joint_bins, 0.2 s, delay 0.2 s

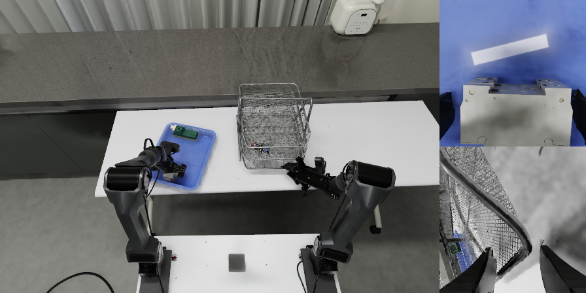R joints -15 108 -27 -64 -51 109, 342 -234 39, 66 54 -52, -44 -29 -85, 37. L joints -1 107 -54 -9 29 22, 351 265 22, 22 -7 -97, -27 -96 0, 99. Camera -165 43 956, 56 1 -83, -1 -100 -2

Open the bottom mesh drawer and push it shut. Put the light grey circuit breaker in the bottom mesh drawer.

128 128 128 129 128 128 92 128 128 128 128 128 128 252
